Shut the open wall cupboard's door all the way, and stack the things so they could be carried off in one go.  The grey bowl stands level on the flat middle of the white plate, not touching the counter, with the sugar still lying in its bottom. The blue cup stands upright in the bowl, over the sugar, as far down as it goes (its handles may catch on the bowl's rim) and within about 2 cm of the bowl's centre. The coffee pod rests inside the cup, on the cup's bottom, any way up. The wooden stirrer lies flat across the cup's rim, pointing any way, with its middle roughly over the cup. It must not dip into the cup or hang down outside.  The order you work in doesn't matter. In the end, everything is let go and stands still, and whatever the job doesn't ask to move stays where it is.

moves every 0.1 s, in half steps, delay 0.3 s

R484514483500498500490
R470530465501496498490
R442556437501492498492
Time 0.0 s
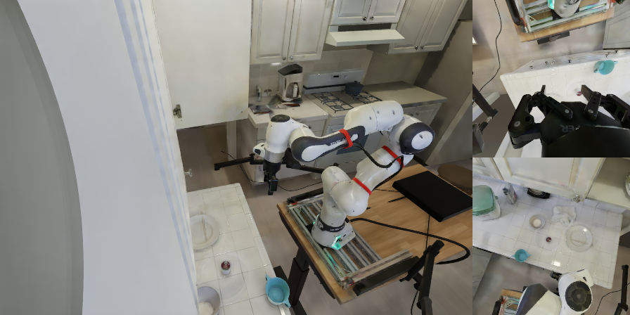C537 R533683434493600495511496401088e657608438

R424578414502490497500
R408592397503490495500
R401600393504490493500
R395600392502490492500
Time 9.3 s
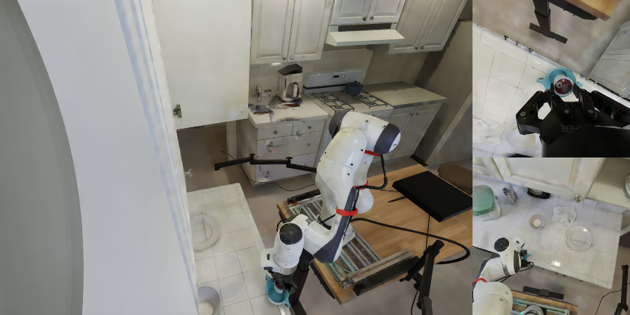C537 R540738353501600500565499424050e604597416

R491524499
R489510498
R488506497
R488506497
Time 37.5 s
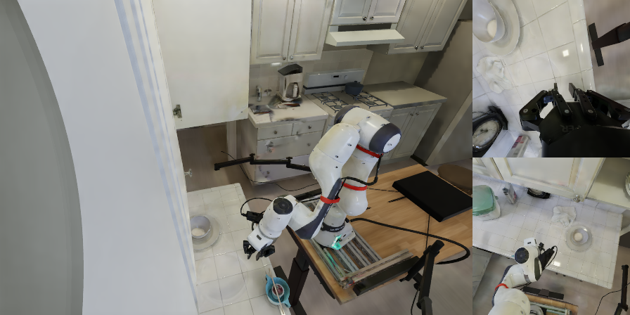C537 R520733376475597501597525497034e611596420

R634506418501496498500
R613510433
R592512448501498498500
R556508478
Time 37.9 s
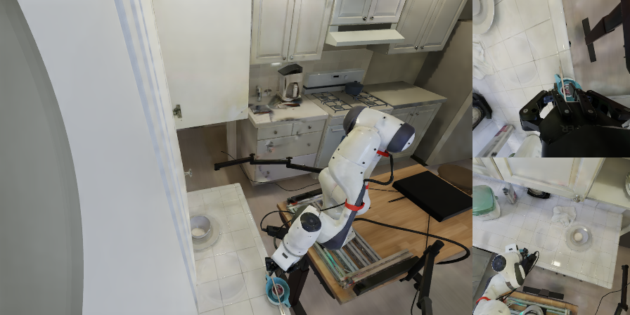C537 R539734361477597499597523500034e619596420

R529506499
R512504512
R505502515
R505502515
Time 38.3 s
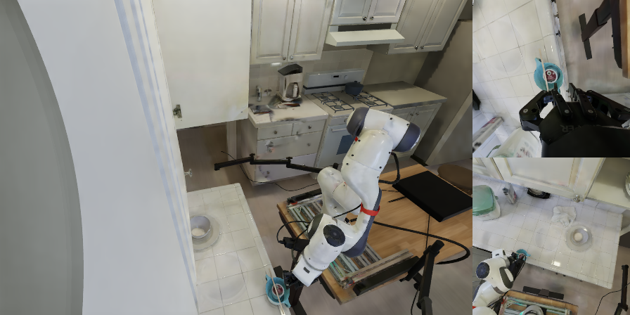C537 R552735350477597499597523503034e622596419

R505502515
R504502512
R503500511
R499498509
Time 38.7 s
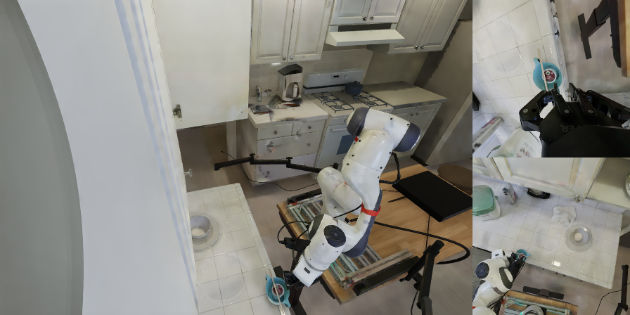C537 R552735351478597499597522501034e622596419

R496496507
R495496504
R497498501
hold
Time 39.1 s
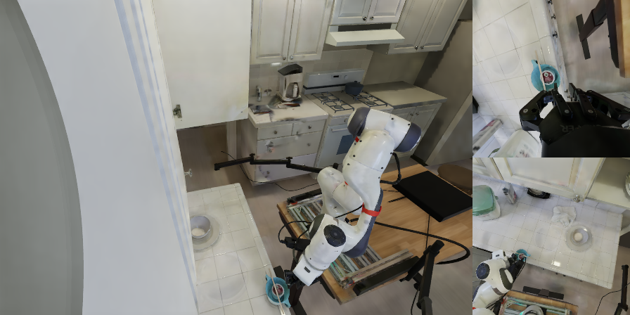C537 R553736352478598499598522501034e623596419

hold
hold
R496524500
R488548500
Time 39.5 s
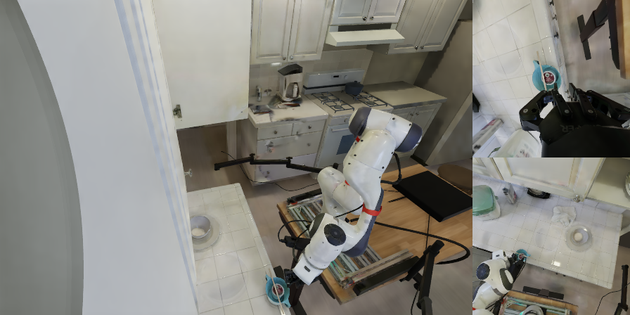C537 R553735352477597499597523502034e623596419

R480570497
R479584488
R489570479492504493500
R498546468489504491500
R502524462489504491500
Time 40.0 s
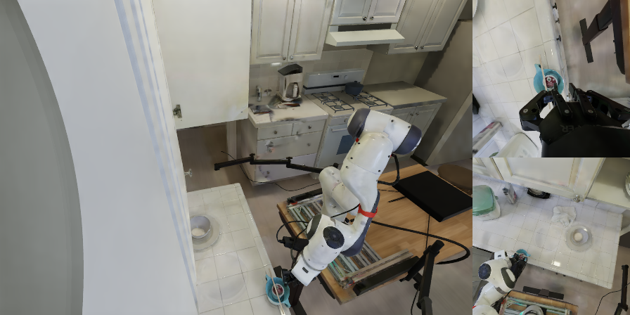C537 R549741356474596503597526504034e618597415

R502510462490502497500
R505504465492500498500
R503504472493500500500
R502504478494500499466
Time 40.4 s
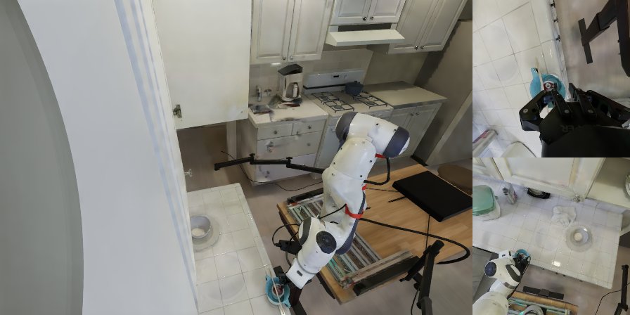C537 R549747356477597503597522502034e609597412

R502506485495502497466
R500504493497502498468
R499502497498500499478
R499500502500500500487
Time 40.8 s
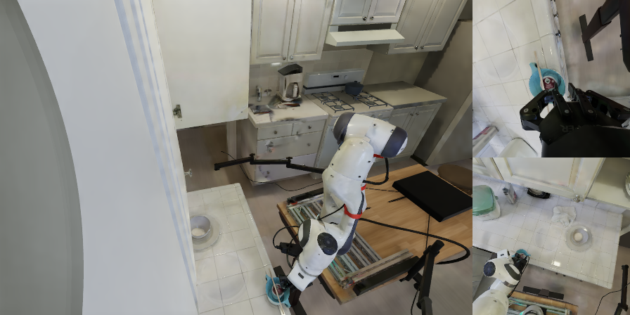C537 R549747353477597500597523502027e607597412

R500500504500500500495
R502502504500500500495
R502502504
R502502504
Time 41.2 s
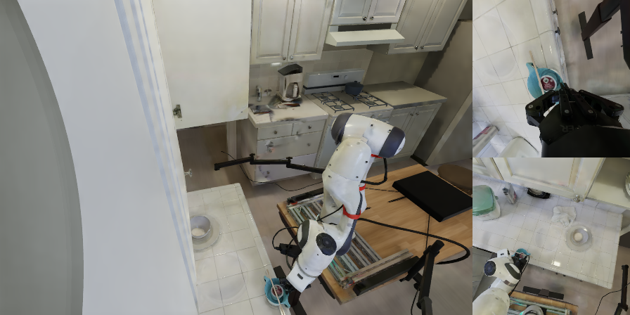C537 R549747352478598499598522501005e606597412

R502502504
R502502504
R502502504
R498474508500502500496
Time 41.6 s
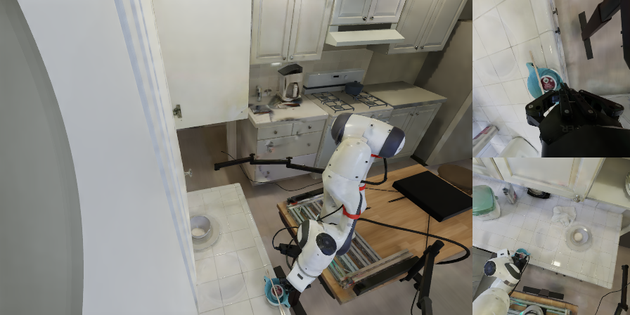C537 R549747352478597499597522501004e606597412

R495448511503504499496
R468428534502506501496
R440412557504508505496
R413422578505508508496
R400438591503508507496
R400456596502508504496
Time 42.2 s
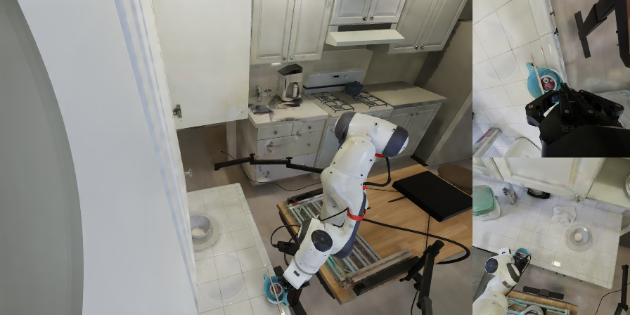C537 R545742354480598499598519496004e610597414

R399466598503510499496
R396470594503510499496
R390468585503508499496
R387470581503506499496
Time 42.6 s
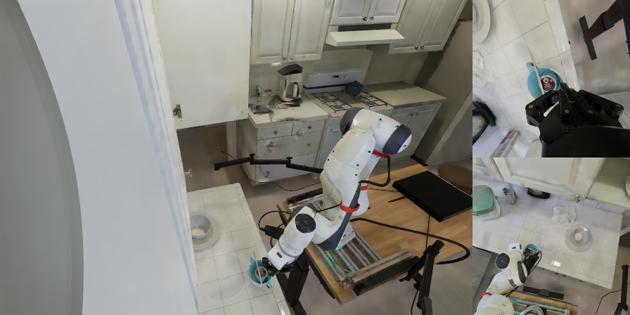C537 R530736369478598501597522490004e613596418

R384472579504506498496
R381476580504506498496
R381476580502506497496
R380478579502506497496
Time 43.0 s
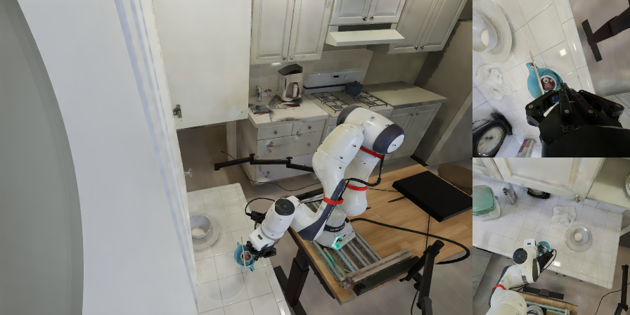C537 R516733382477597502596523484004e610596420

R380478579502506497496
R378478578502506497496
R378478578503506495496
R376478577503506495496
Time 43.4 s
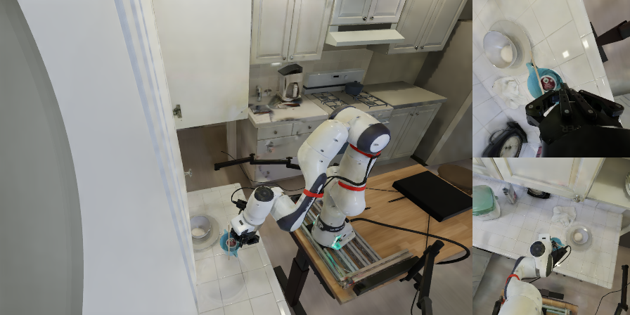C537 R498730397477597504594523477004e600597422

R374478576502506497496
R374480576502506497496
R374482576502506497496
R385486566
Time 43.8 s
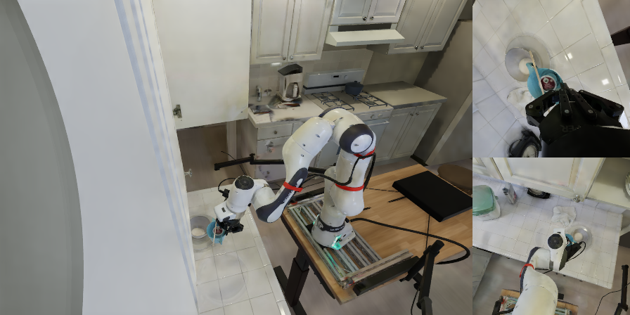C537 R481728411477597506593523471004e590599425

R397488554500502496496
R428490526
R454488502
R475486487
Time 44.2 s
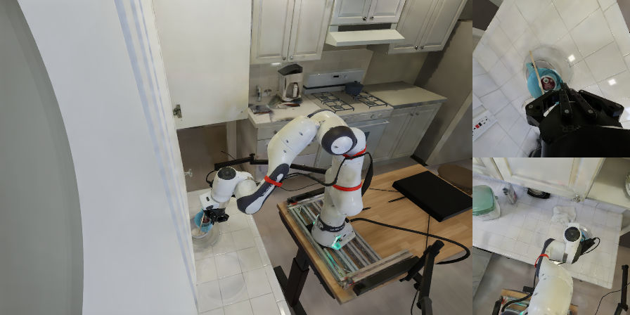C537 R466728425478597508591524467004e580603427

R485482482498494496496
R490482482
R495488485
R501494491
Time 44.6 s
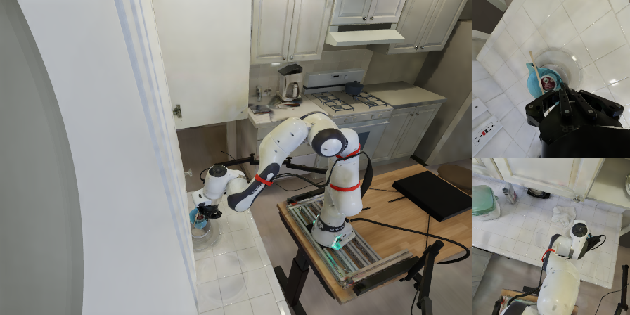C537 R461728427479597509592523467004e576605428

R504500498
R504502500
R504502500
R503502502
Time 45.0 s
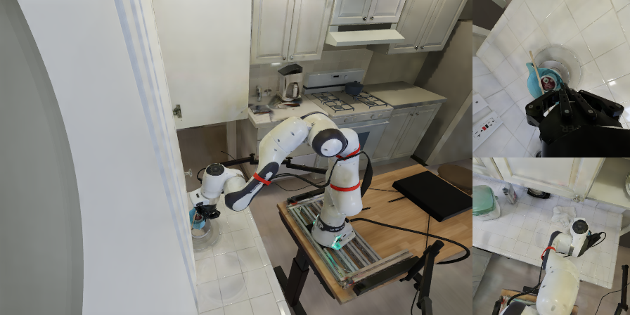C537 R460726425480598507592522468004e575605428

hold
hold
R503502502
hold
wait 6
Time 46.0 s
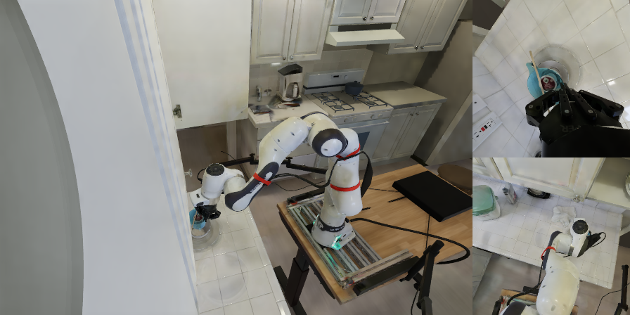C537 R460727425480598507592521468004e575606428

hold
R498514499
R497532498
R495548497
R489560498
R488564500
R486564501
R486546501
R488526500504502505496
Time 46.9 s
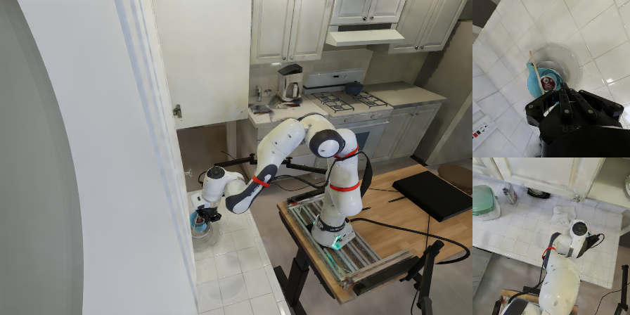C537 R461732425481598506593520468004e573607428

R487510499504502505496
R489508498504502505496
R491508499
R491508499
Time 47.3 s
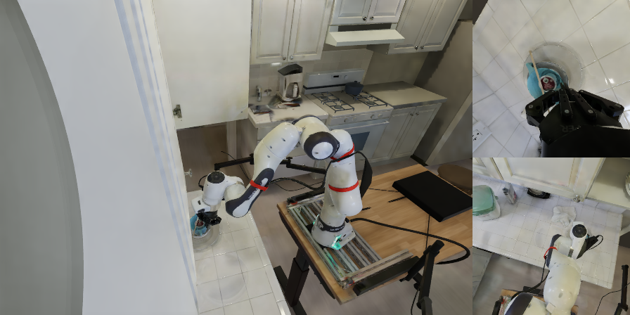C537 R461738425481598505593520468004e569609429

R494508499503502502524
R497506498502500501524
R498506499500500500523
R498504499500500500514
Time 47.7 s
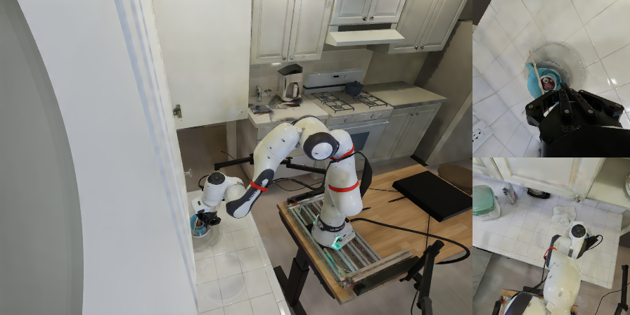C537 R460738425479598507592522468005e569609428

R499500502500500500505
hold
hold
hold
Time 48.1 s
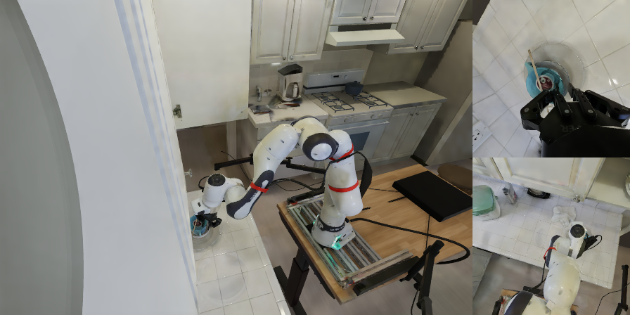C537 R460740425479597507592522468029e568610428

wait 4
R505470499
R512444496
R532398498497510498500
R555364498491518495500
R588346509485528493500
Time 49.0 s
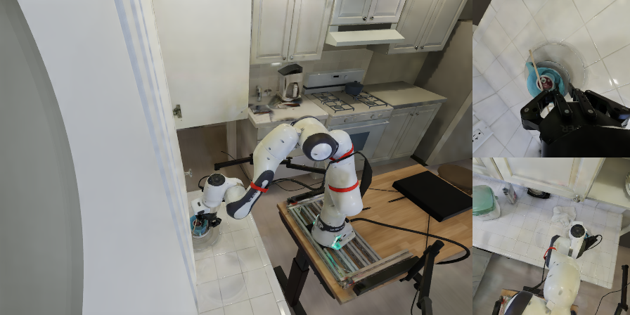C537 R459738425478597507592523468029e570609428

R617344519483532494500
R638354530481534493500
R648362534481534493500
R650368535481534493500
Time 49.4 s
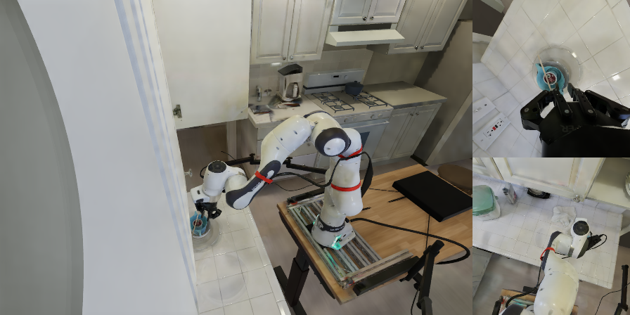C537 R462720426478597506588522458029e581603428

R647370535480536495500
R641374541478538494500
R639376545477538495500
R631378554477538495500
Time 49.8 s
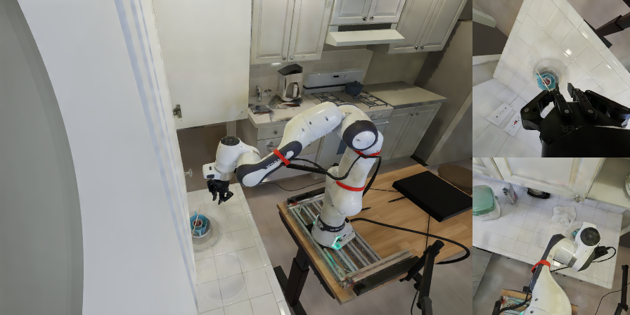C537 R479695434481598502578516440029e606596427

R625382557476538497500
R616386563474538496471
R608386568474540496471
R595388579475538510474
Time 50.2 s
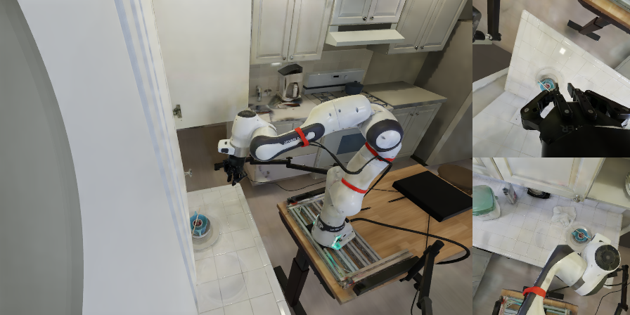C537 R496675445482598497565510425029e625596425

R584388586477536523483
R577392593479534531493
R575396597481534535500
R568402600482532538500
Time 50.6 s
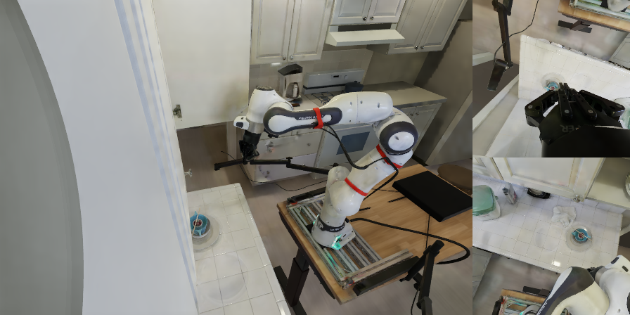C537 R509660458478597493550505413004e637599424

R559408606482532538500
R544414616482530541500
R534418626485530540500
R526422630486528538500
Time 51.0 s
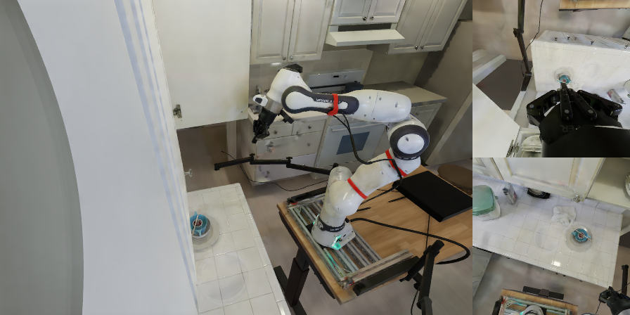C537 R521643479457590493528506404000e650603422

R522424633488526539500
R516434613489520533500
R509444597492516528500
R498464557497508517500
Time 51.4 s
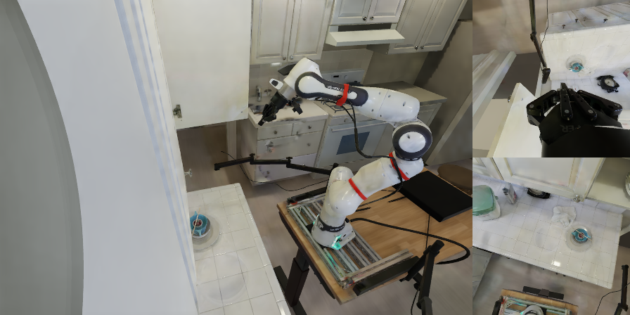C537 R527632498440580496511503401000e654606422

R488478528499502509500
R482488506
R481492500498494503500
R483494497498494503500
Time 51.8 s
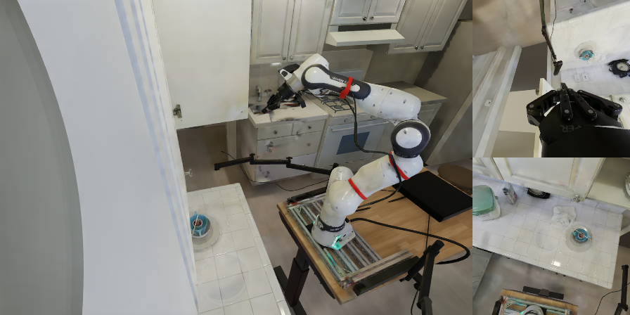C537 R532625512430572501499500400000e655606424

R483494497498494503500
R488496497
R492498498
hold
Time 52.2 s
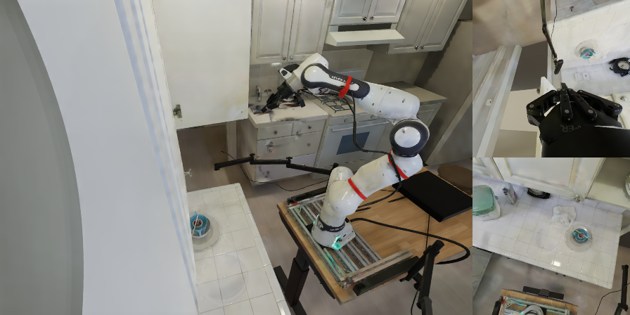C537 R531624513430571500499500400000e654605424

hold
R502500497
R505500496
R505500496
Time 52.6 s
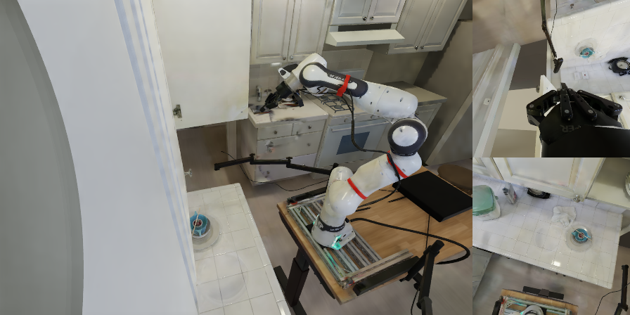C537 R529624513429570499501500400000e652605425

R505500496
R504500498
R504500498
hold
hold
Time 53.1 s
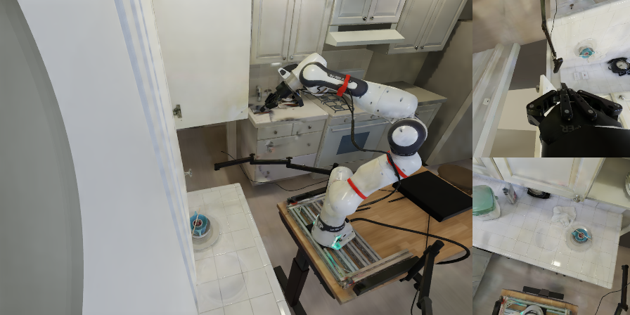C537 R529624513429570499501500400000e652605425

hold
R493498526502494501500
R484494553501486503500
R469490598499474502500
R452488632499466502500
R439488650500462500500
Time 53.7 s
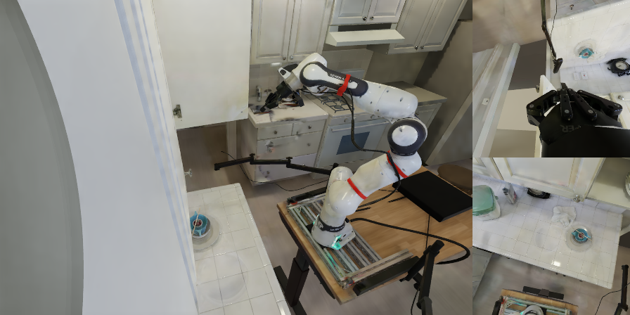C537 R530623515429570497504500400000e650604429

R441488621505472496500
R446510605502482492500
R457504582505486491500
R463482562514486492500
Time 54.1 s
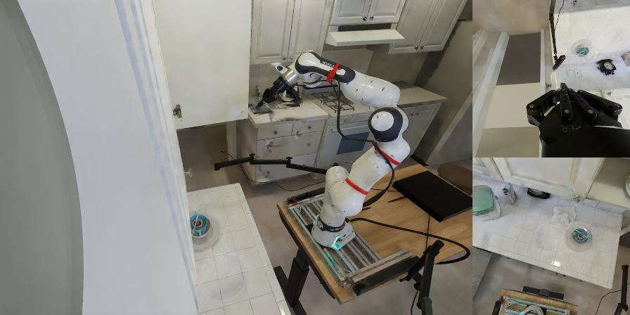C537 R526623532427565480522495403000e637601442

R453464551519484493500e248518503
R445472541519482493500e266536519
R422494548513476489500e279570572
R431536559507480485500e319576589
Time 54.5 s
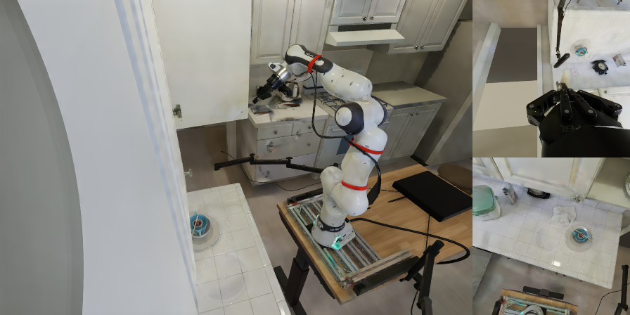C537 R521622539427563473530495405000e616599449

R417562552502476485500e356582607
R408566536502474485500
R427548493503476488500
R451524454503478490500
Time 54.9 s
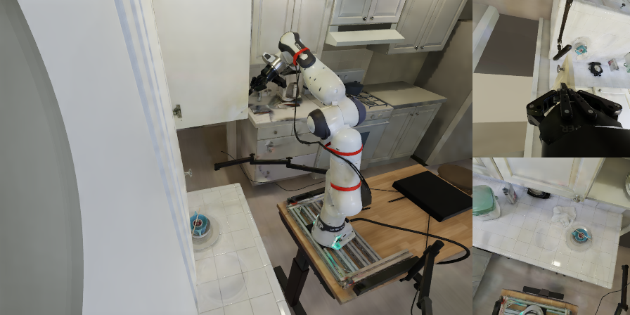C537 R512613538429563468542502409000e593602450

R490504428504484493500
R520494416504488498500
R536494402500488500500
R540496396496490502500
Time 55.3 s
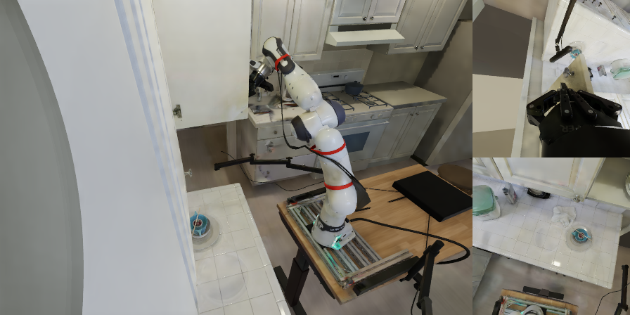C537 R500621535438566458555500417000e582609458

R537502389494492506500
R534510383494492506500
R525512358489492507500
R516508334486490508500e731490497
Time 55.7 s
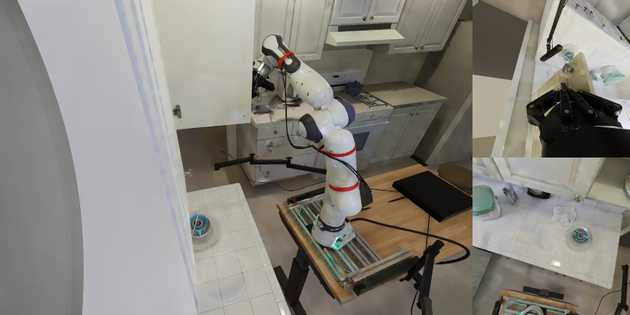C537 R503619519444571456563502422000e593602449

R506504317487494511500e706504489
R498504311490498508500
R484508315494504506500
R476512319496508502500
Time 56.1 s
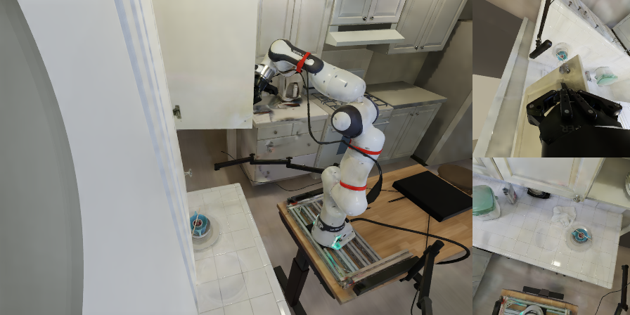C537 R505619504446570453566501425000e614598445

R464518328498514499500
R456522338500520500500
R443524351501524498500
R438524359501526498500
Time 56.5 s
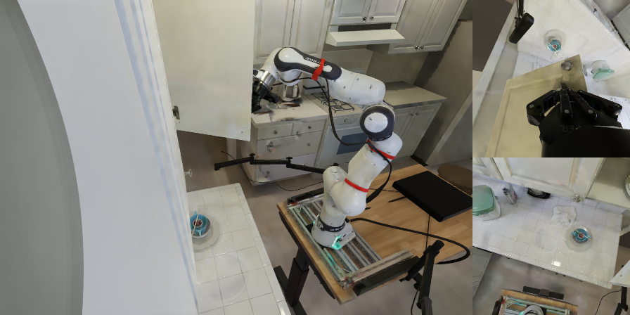C537 R501617477445566449568500426000e632599441

R432524377502528497500
R425522392501528498500
R417520405501530498500
R409520414501530498500
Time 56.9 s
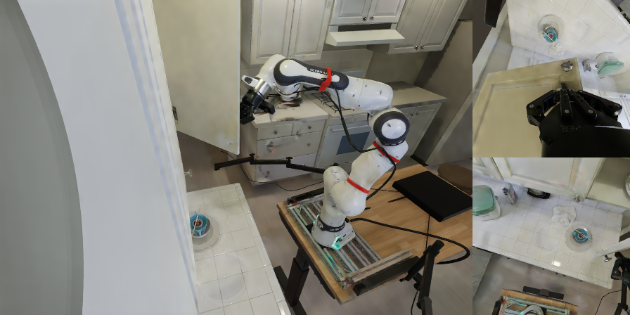C537 R491617453441566453562500422000e638599437

R400518423501530498500
R390518426503530499500
R382516436503528499500
R375512440504528498500
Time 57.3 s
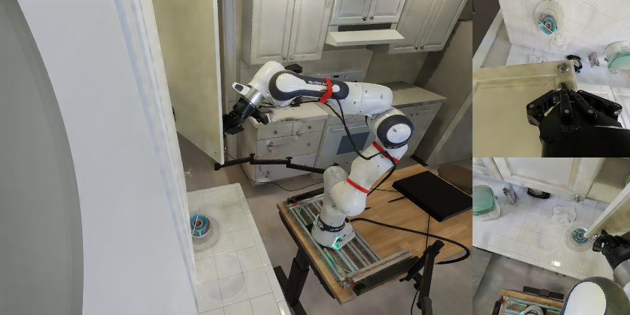C537 R478618434436566460553499415000e634598433

R376506453504526498500
R380504462503526499500
R401502478503522499500
R421500492504518500500
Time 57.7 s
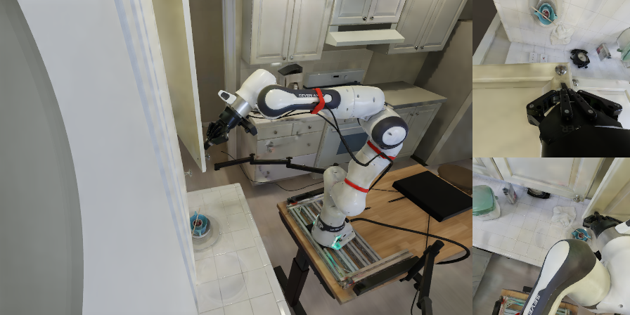C537 R464620422433566467544499410000e624596430

R441498501503512502500
R454494507503510502500
R463494508503508502500
R464496506503508502500
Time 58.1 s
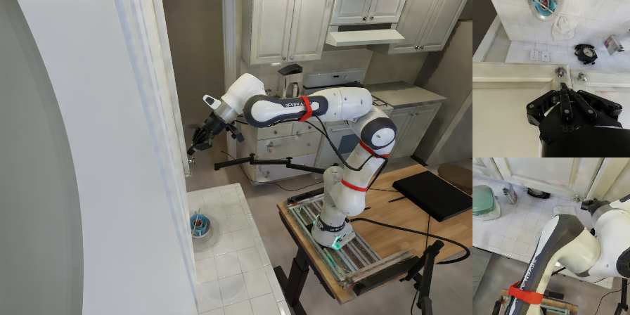C537 R453621417432567470539498408000e615595428

R466498503503508502500
R466500503503508502500
R466500503503508502500
R466500503503508502500
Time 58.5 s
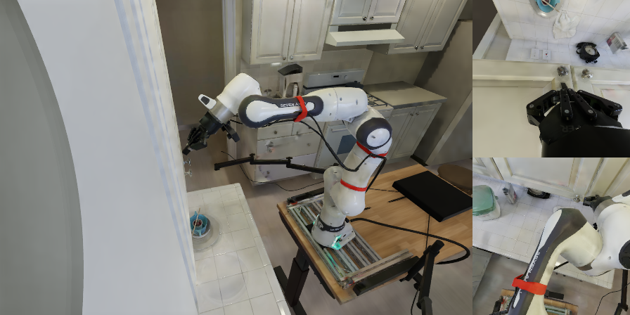C537 R450620417432567471538498408000e611595428

R470500503503508502500
R470500503503508502500
R497498510503508502540
R523494516503508502540
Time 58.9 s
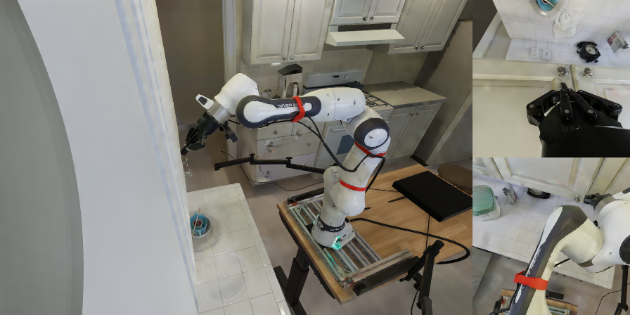C537 R448620417432567471538499407000e610596428

R559492526503508502540
R594492534502508501540
R624494538502506501540
R643496538503504499540
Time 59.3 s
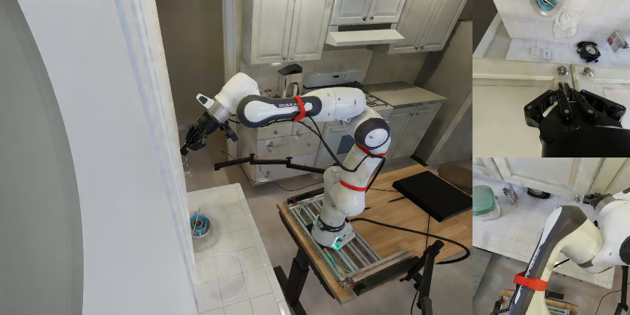C537 R449619417431567471537499407016e611596428

R641500534503504499540
R628506531505502499540e627524511
R591514523505502499533e590520510
R557520514505502499524
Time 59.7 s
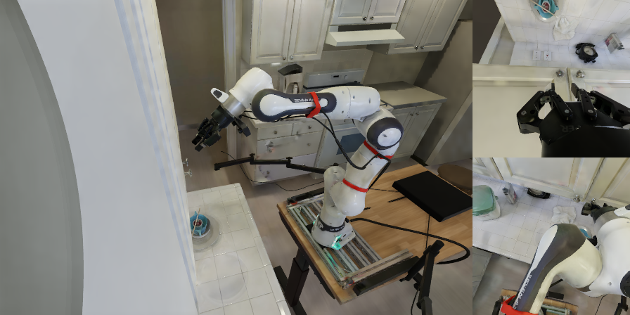C537 R465615423430566472536498407055e625596429

R530524504505502499515
R513524501505502499507
R508522502
R505516503
